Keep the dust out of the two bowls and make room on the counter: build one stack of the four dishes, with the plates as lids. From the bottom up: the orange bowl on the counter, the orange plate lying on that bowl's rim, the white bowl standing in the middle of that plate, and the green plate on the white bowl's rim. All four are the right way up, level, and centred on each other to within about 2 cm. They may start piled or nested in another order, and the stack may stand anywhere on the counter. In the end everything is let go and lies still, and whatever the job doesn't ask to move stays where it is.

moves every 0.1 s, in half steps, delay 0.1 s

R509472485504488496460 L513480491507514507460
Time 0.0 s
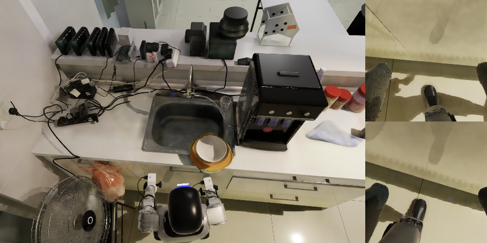C556 R539856354497583556599493515077e539776306 L448844360498577563600502501078e455770304

R517444470507478491460 L526460481514526515460
R517410484515470488460 L535438492518534518465
R510402501517466488476 L537430510520534518484
R509416491513470489489 L532444503516530515494
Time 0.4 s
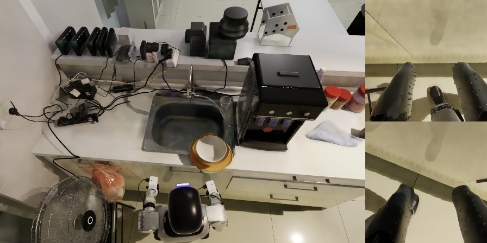C556 R544847347494581558595487528023e545778287 L452837356502573569599509487029e456775289

R512422483511472489500 L528452495514528515500
R514420480511472489500 L527454489514528517500
R516422480511472489500 L527456487514526515500
R515420484511472489500 L529456489514526515500
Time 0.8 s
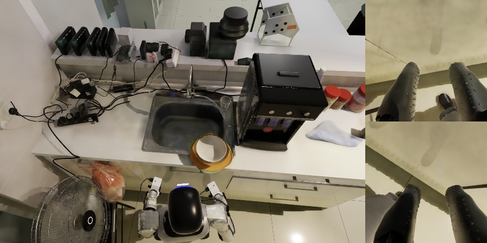C556 R546836343489579560588480542021e551775277 L457831354507568573595518474028e456776282

R517418486509472487500 L529456491514528515500
R517418488509474487500 L527458489512526515500
R521416492509476487500 L529458489512526515500
R522412496509476487500 L527456491512526515500
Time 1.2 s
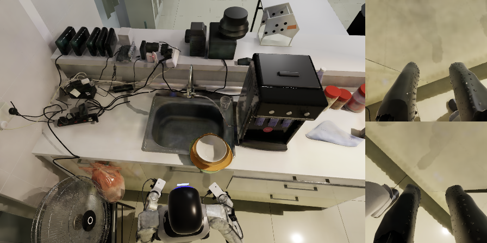C556 R548823340483578561578473556021e558769271 L461824352514564576588528461028e454775276

R522412498509476485500 L527458491512526515500
R520412500509476485500 L527458491512526515500
R520410500509476485500 L527458491512526515500
R520410502507476485500 L527458493510526515500
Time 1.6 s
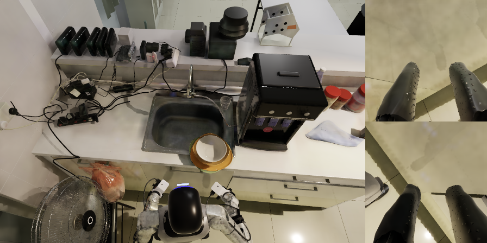C556 R551809339480577560565464567021e565761268 L466817351521560577578538450028e452774273

R519408504507476485500 L528458495510524515500
R519408508507476485500 L527460493510524515500
R519408508507478485500 L525460493510524515500
R515396513508474481500 L530452495512530517500
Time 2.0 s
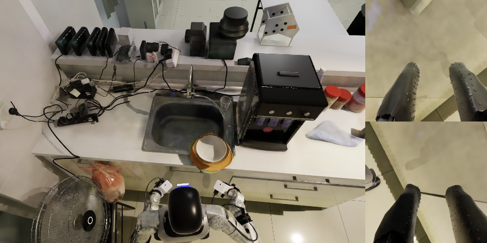C556 R553792339476578558549458577021e572752269 L471809351529557577564549440028e448773272

R512386517508468477500 L536446496512534519500
R507384525505466471500 L540438500514536523500
R503388528505466471500 L540436502514536523500
R496400537503470470500 L539438504514536523500
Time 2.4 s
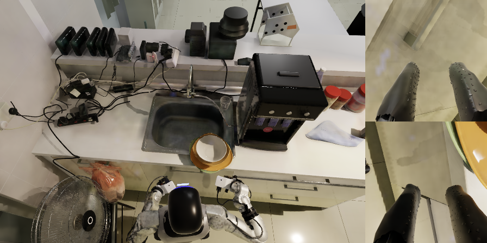C556 R553774343474580554522451584021e577743276 L478799351539555574543560432028e444771275

R490410541501474470500 L537440504514536521500
R479424550499478466500 L537442506514536521500
R474434557497480468500 L539442508514534521500
R468442560495482468500 L537442510512534523500
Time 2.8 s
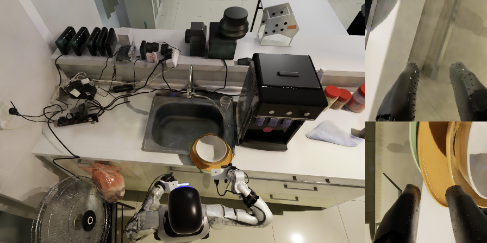C556 R548759351483585549492449586021e578727291 L486788352550554568518570431028e441770283

R468444563495482470500 L537444512512534523500
R478460544500490484500 L536446515512536523500
R489474527 L536448517512536521500
R497484512507502507500 L536450519512536521500
